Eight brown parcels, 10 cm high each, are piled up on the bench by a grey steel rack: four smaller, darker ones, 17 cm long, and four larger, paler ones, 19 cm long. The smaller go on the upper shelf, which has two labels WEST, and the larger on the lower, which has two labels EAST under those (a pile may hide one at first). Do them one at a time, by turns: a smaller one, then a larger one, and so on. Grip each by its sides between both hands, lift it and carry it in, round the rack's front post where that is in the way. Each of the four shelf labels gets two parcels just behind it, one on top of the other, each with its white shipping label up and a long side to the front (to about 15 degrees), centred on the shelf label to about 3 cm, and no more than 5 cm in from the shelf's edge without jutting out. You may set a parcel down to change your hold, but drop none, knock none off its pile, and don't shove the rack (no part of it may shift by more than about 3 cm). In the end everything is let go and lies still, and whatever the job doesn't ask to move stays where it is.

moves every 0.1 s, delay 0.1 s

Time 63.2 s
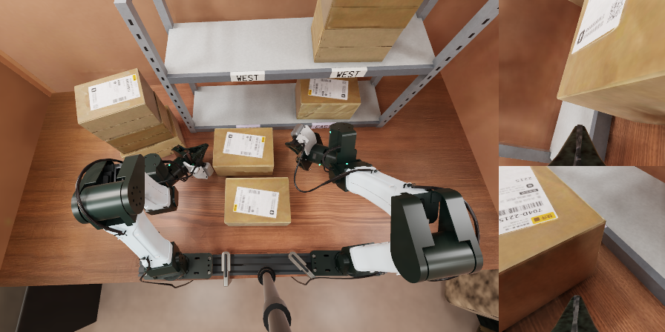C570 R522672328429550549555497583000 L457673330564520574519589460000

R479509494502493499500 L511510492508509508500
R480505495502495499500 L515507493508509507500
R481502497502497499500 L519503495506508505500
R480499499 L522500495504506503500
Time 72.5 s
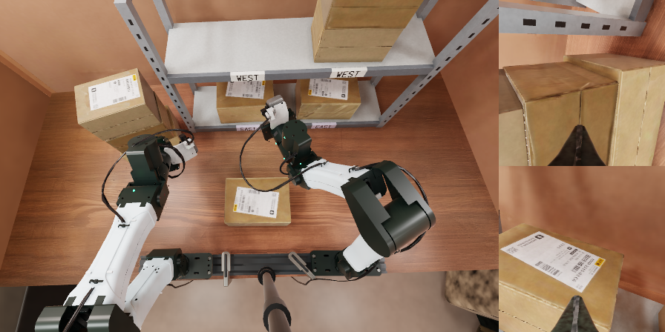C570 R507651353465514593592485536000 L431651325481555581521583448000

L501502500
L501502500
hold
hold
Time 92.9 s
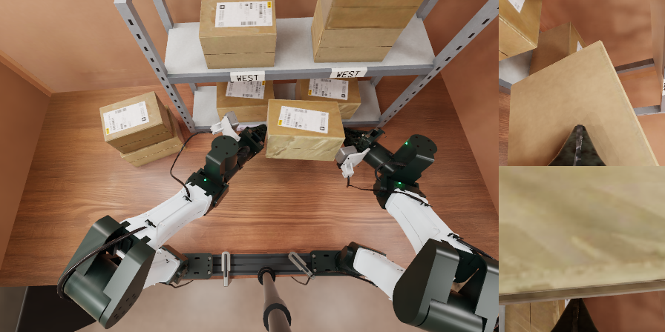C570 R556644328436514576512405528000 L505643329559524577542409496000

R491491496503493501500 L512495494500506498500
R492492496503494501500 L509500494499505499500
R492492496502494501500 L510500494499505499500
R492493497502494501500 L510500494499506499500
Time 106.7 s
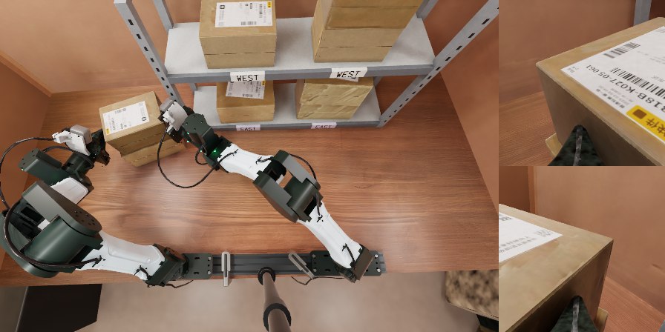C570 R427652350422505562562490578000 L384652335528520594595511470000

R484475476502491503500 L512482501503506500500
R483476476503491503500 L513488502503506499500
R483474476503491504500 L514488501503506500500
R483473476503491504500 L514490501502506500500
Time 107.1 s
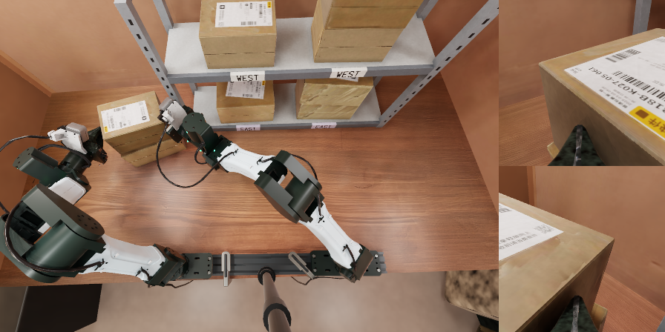C570 R427652350422507562562491578000 L384649335528519594595511470000

R484473476504491504500 L514491501502507500500
R484472476504491505500 L514490501502507500500
R484472476504491505500 L514490501503507500500
R484473478504491504500 L514491500503506500500
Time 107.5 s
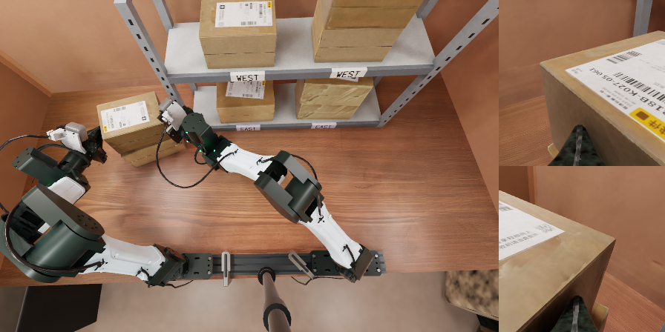C570 R426652349422508562562491578000 L384649335528519594595510470000

R485474479503492504500 L515492500502506500500
R489475484503494504500 L510492500502504501500
R493476489503496504500 L504493499502502501500
R493477489503496503500 L505494500
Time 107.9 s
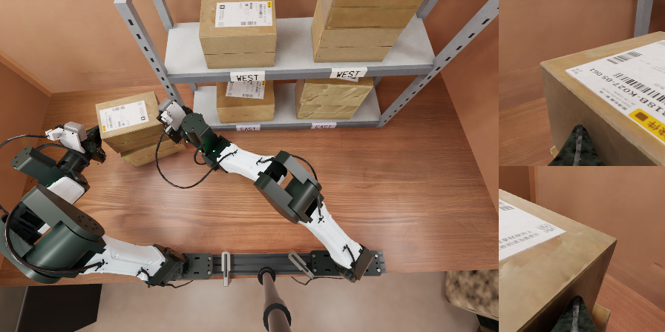C570 R426651349422507562561491578000 L384648335527519594595511470000

R493478488503496503500 L505495500
R494478489503496503500 L506495500501503501500
R494478490503496504500 L506495500501503501500
R494478490503496504500 L507495501502503501500
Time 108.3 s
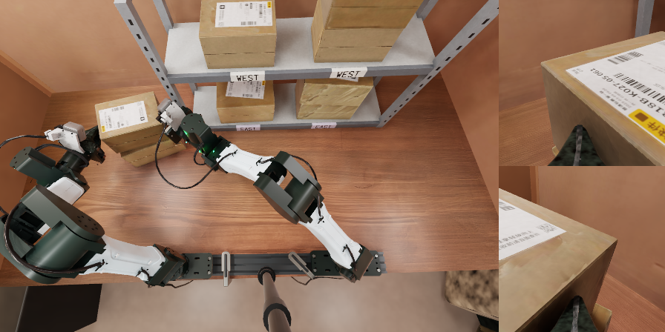C570 R426651349422507562561491579000 L383647335527519594595511471000

R494479490502496503500 L507495500502503501500
R494481490502496502500 L507496500
R494486491502496502500 L507498500
R494493492501497501500 L507499500
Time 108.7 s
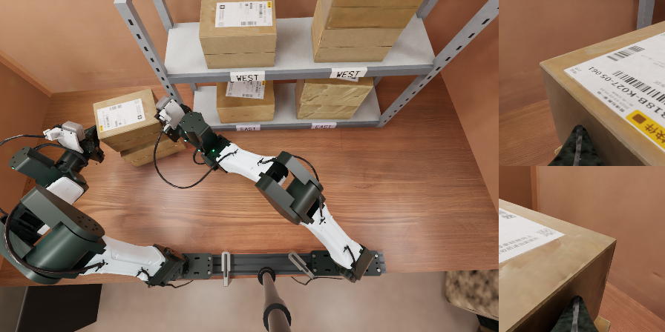C570 R426647348421504562561491579000 L383646335527518595595513471000

R494499492500497500500 L507499500
R494499492500497500500 L507499500
R494499492500497500500 L507499500
R494499492500497500500 L507499500
R494500492500497500500 L507499500
R494500492500497500500 L507499500
R494500492500497500500 L507499500
R494500492500497500500 L507499500
R494500492500497500500 L507499500
R494500492500497500500 L507499500
R498491497 L504491497501502499500
R502483501500498500500 L501483495501501499500
R504473497 L502469492502500499500
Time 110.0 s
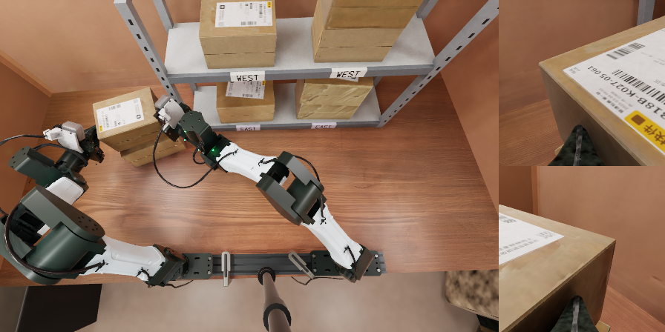C570 R426645348421504561561491579000 L383646334527518595595512471000

R505467493499498500500 L503457490503500499500
R510463485 L508447483503500498500
R514464478498499499500 L512443476503499496500
R520467470496500498500 L519440469503499496500
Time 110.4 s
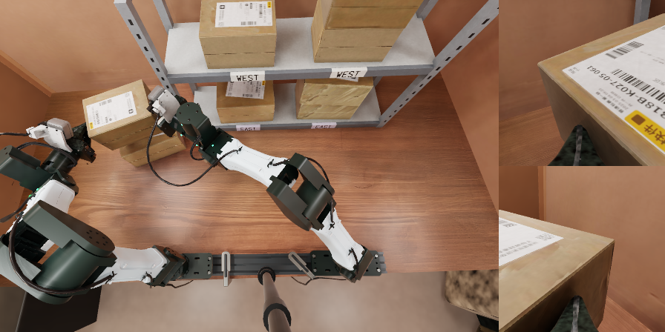C570 R427631344419501559559491580000 L385634330526517595596510472000

R525475467494501496500 L525441465502499495500
R531481472494503496500 L533440468503500495500
R536485477494504496500 L538439472504501496500
R543490488493506495500 L546442479503503494500
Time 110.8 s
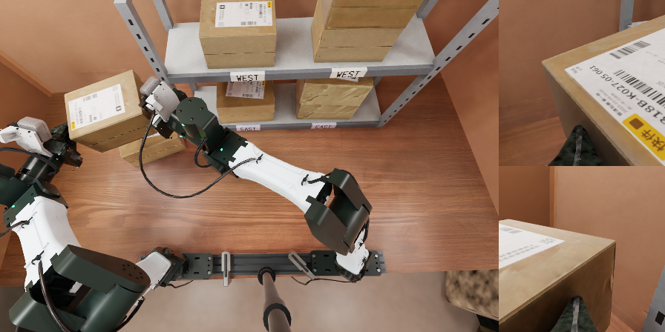C570 R435609332419499558558491581000 L393614319523513596597508476000

R547494495492507495500 L551443485502504494500
R551497504492509495500 L555443493502505494500
R554500511492510495500 L558444499502505495500
R555502517492510495500 L559447505502505495500
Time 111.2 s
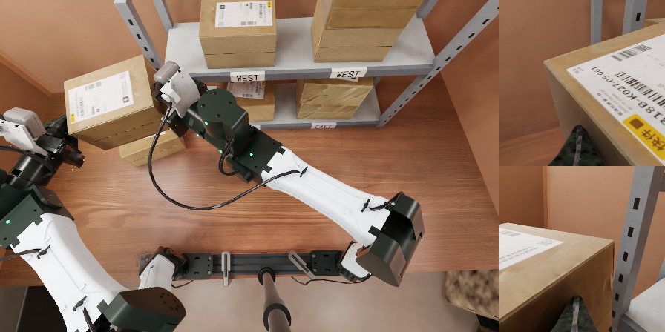C570 R452591326422497562562493578000 L409596315527510596596504472000

R554502520492510495500 L558449509502504495500
R553503525492510496500 L556453518501504494500
R551502529492510496500 L553457524500503494500
R549505537492511496500 L551460532500502495500
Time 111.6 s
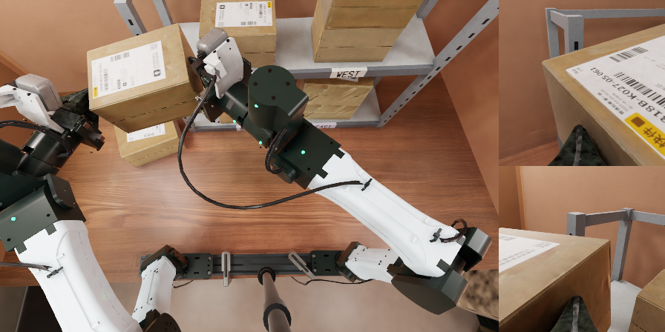C570 R474576327430496571571495570000 L431582318536508593593500464000

R546505541492510497500 L548465540500501495500
R539513549491509496500 L543472548499500495500
R533521556490507496500 L539478553498499495500
R527525560491506497500 L533484557499498496500
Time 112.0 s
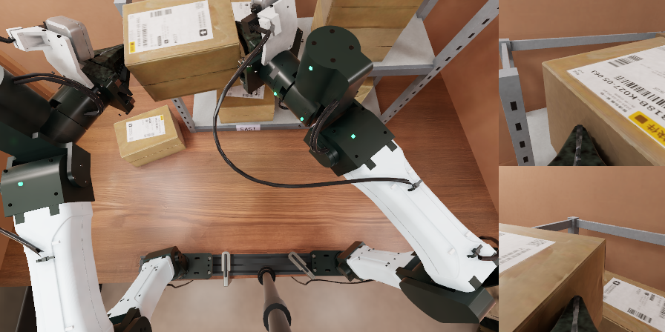C570 R494567336441496580581497559000 L450570330545506589590498455000

R522531564490505497500 L529490560499498496500
R517538565489505496500 L522497560499497497500
R516539565490505497500 L519499559499497497500
R513542564491505497500 L515502555500497498500
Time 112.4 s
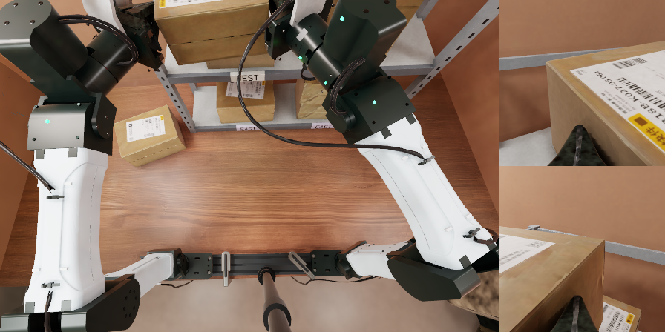C570 R504564350448496585585498552000 L460567347547506588588495453000

R513543563492505498500 L513505554501497498500
R511546562492506498500 L510509550501497499500
R511549560492506498500 L509512548
R510552556492506497500 L507514543
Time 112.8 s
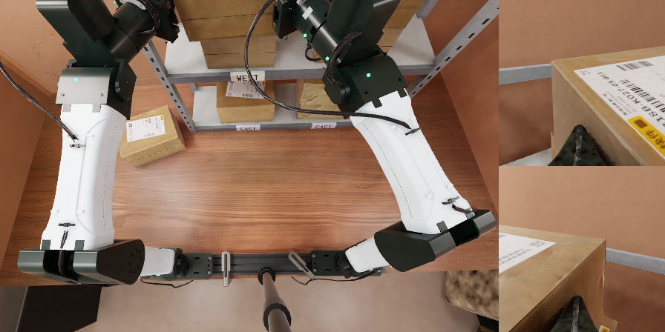C570 R509566363452496588588499548000 L464569363547505588588494453000

R511555553491507497500 L506516539
R509561546490506497500 L505523532499497500500
R509566542489506496500 L504530527497497500500
R509564535490506496500 L504527519498497500500
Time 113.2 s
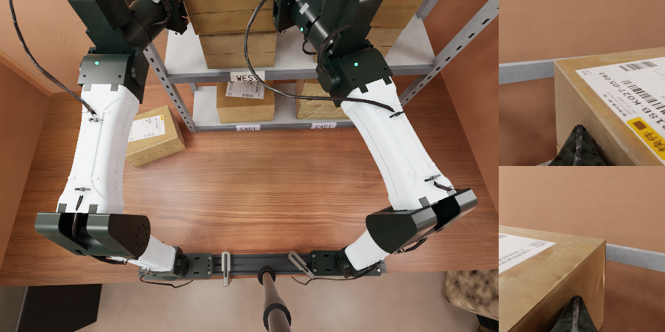C570 R510571371454496589589499546000 L465575373547506588588494454000

R510566531489506496500 L503527515498497500500
R523563534489511496500 L489526516497492500500
R537555536489516496500 L477522518496487500500
R544540529491517497500 L470510512498485500500
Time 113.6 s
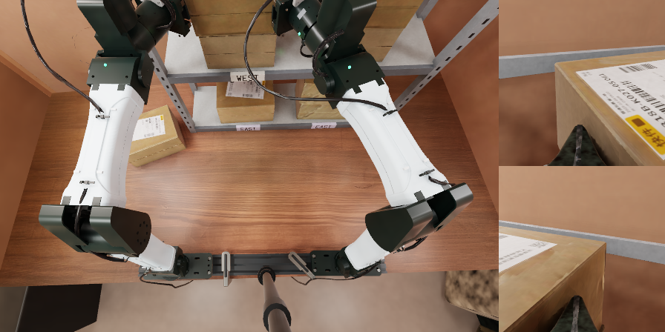C570 R510574373455495589589499545000 L465577374546504589589495454000

R551530523492517498500 L464501506499484500500
R551532517492518497500 L463502502499479501500
R549534513492519496500 L462504497500474501500
R546541510491520494500 L460507493500469503500
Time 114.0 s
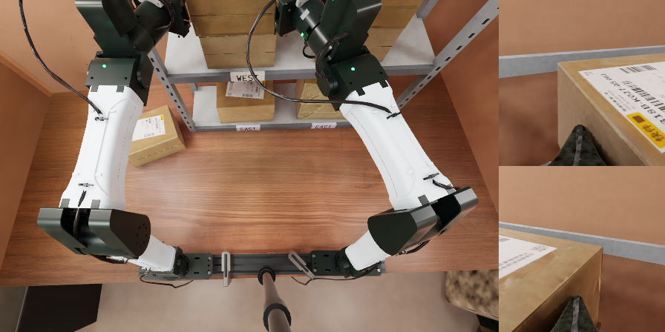C570 R511573370455495589590498545000 L464577373544505590590495456000

R545548511491521492500 L459511492500466504500
R545556506491522488500 L454518485500462508500
R545559500491522485500 L448524478500459511500
R543565493492522480500 L438532467500460516500
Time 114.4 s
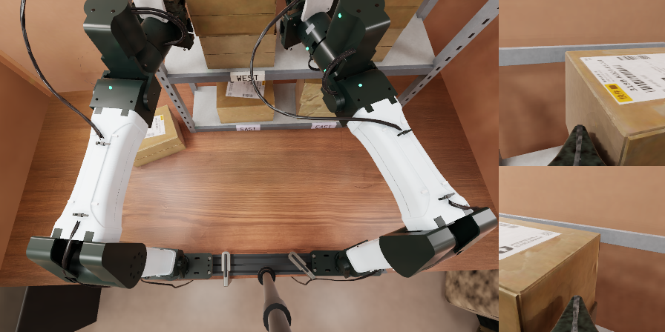C570 R514576363458497591591495542000 L463578365528505596596499472000

R541569488494521477500 L429537460500462521500
R530578489495517472500 L422547458499469526500
R520585492495515469500 L421552459499475529500
R507590501494511468500 L424555469497481529500
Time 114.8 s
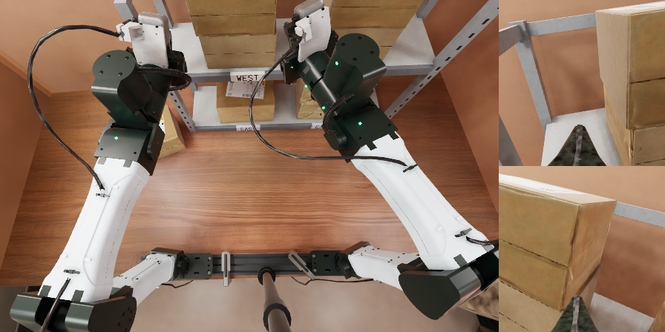C570 R513585350459500591589478540000 L453587349509504600598518490000

R499592506494508468500 L431555477495486527500
R501566507497508475500 L452540486496492522500
R504541506500507481500 L469525490497496517500
R516531513499511487500 L478513495499496511500
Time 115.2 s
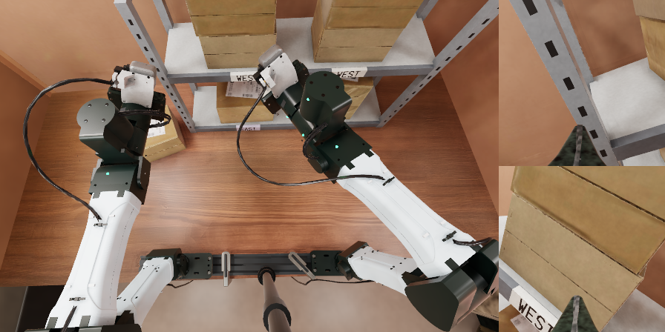C570 R502597343451506587578458547000 L439600340504506600591540494000

R526533519497514490500 L477509499499493507500
R531537524495516491500 L475512502498490504500
R531540525493516492500 L473514503497488502500
R531541526492516492500 L471514503497487501500
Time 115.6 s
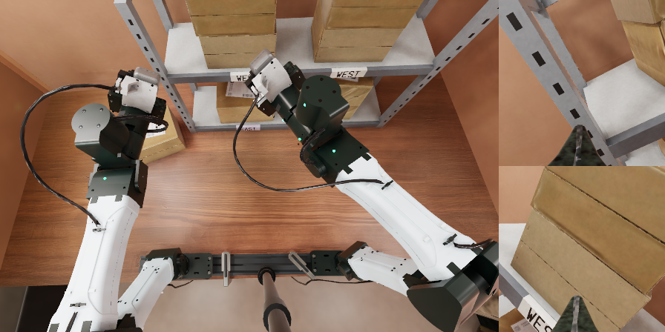C570 R500595341449503586575453546000 L441599339510504599588547489000

R531541526492516493500 L470514503497486501500
R528537524493515493500 L474512503497487501500
R523530520494513495500 L480509503498489501500
R514521514496509496500 L484506503499491500500
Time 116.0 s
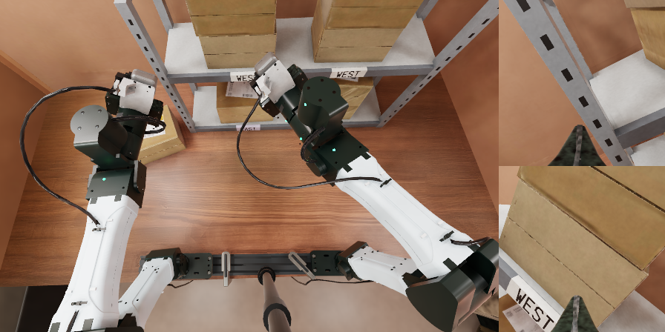C570 R504601344454508589576451543000 L438600339506505600588548492000

R509511508498506498500 L488506503499493500500
R505503504499504499500 L492504502499496500500
R503501502 L496501501
hold
